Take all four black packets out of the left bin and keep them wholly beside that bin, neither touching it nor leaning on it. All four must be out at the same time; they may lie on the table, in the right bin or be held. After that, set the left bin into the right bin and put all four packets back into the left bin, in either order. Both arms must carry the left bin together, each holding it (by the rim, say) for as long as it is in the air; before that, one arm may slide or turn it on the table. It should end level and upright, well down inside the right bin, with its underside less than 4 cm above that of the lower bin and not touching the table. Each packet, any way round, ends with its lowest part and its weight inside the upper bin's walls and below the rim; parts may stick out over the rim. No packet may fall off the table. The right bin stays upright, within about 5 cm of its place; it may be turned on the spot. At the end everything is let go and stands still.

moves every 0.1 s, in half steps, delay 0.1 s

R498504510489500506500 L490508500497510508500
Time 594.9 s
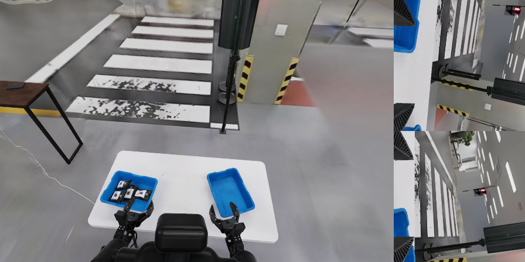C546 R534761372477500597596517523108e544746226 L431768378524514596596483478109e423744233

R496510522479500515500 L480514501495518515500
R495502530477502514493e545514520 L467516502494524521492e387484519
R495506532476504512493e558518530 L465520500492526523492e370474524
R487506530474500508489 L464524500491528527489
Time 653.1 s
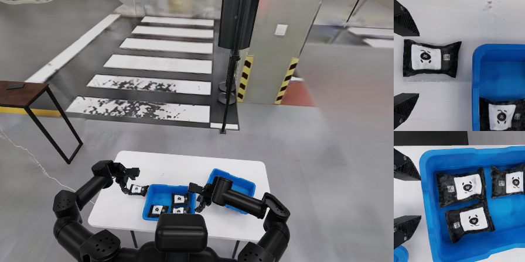C546 R506798376467594506519500598058e587718327 L400802410523597504494506400087e373710327

L490502510
L488502508
L493500505
L498502502
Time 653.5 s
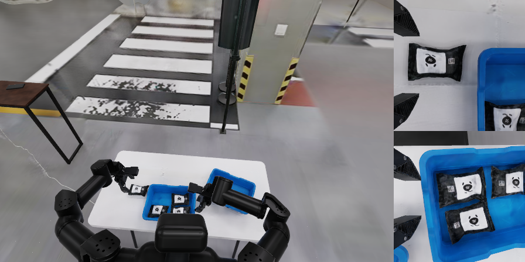C546 R506798376467594506519500598058e587718327 L397802412523597505494507400087e374710328

hold
hold
hold
L512522502502498500500
L520542503
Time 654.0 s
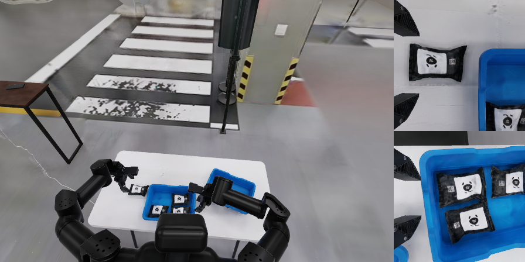C546 R506798376467594506519500598058e587718327 L398802412523597506494507400087e375711329

L525560498
L520568499498498500500
L516568499
L513566498
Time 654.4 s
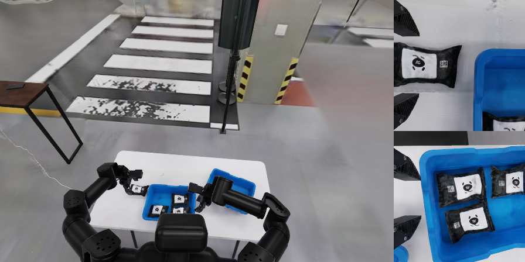C546 R506798376467594506519500598058e587718327 L402813414523597507495508400087e380716332

L508554499
L507544497
L502524498500500502460
L499510496500500502460
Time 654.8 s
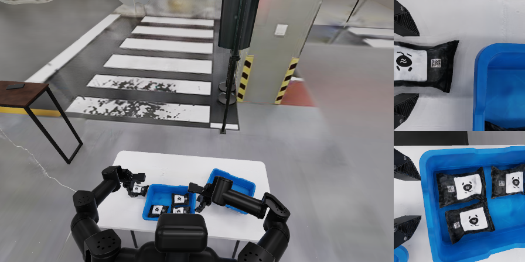C546 R506798376467594506519500598058e587718327 L404823414523597506495508400084e385720334

L498502498500500500461
L498502498500500500479
L498502498498500500480
L498502498498498500480
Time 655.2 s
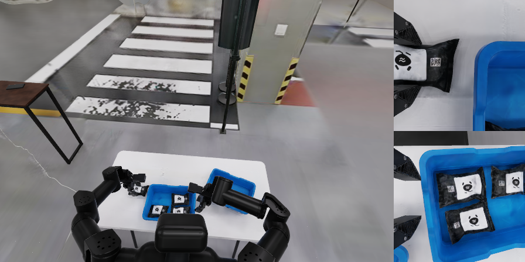C546 R506798376467594506519500598058e587718327 L404823414523597506495508400060e385721334

L498502498500498500480
L498504498
L500504498
L500486498
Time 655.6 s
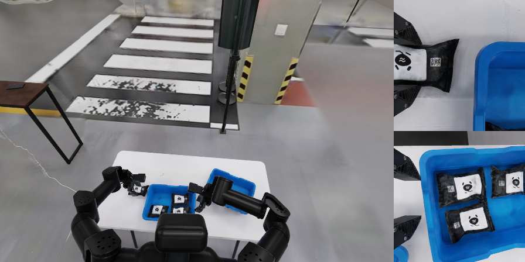C546 R506798376467594506519500598058e587718327 L404823414523597507496508400060e385720334

L500466498
L499436504
L505416509
L513410508
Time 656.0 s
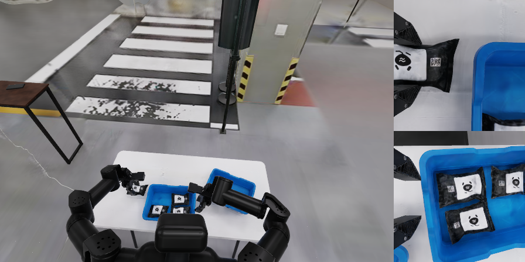C546 R506798376467594506519500598058e587718327 L403816412522597505496506400060e381717332

L520414503
L524432500e480486484
L524450500e488494488
L516476499
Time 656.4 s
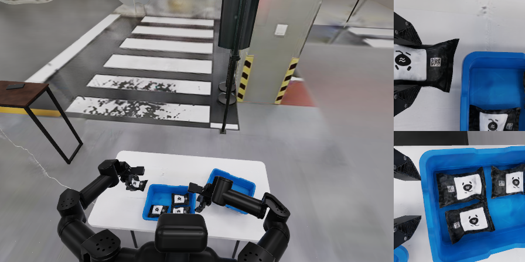C546 R506798376467594506519500598058e587718327 L406801412522597506496507400060e376712329

L506490503
L501494504
L501494504
L501494504
L501494504
L501496504
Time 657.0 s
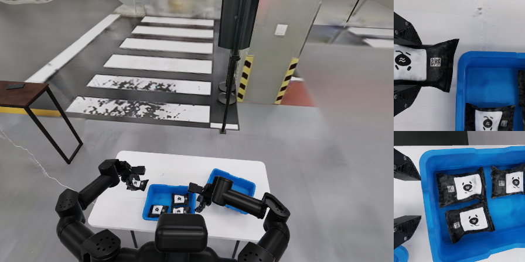C546 R506798376467594506519500598058e587718327 L408800412522597506496507400060e375712329

hold
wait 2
L522500492
L541500485501500496490
L559500476499502494490
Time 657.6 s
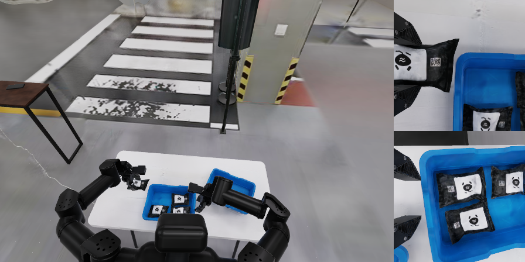C546 R506798376467594506519500598058e587718327 L410799412523597507496508400060e375712328

L560502472
L568502473499500496490
L570502473499500494490
L568502473499502494490
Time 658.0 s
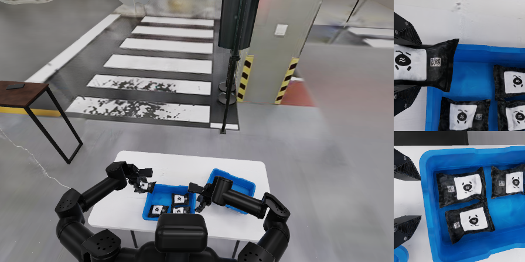C546 R506798376467594506519500598058e587718327 L423799407526596507497507400060e375712328

L568502471499502494490
L568502471
L568502471499500494490
L566514473499500494490e514528500
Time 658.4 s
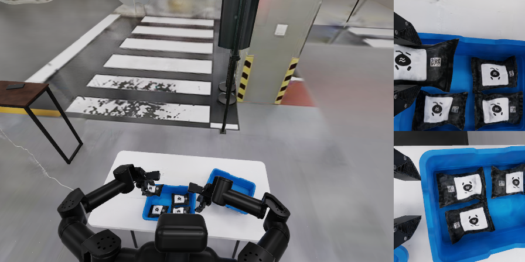C546 R506798376467594506519500598058e587718327 L436799402529595506497507400060e376715328

L555528475e518534501
L540550481499502496490
L520564491
L501572494
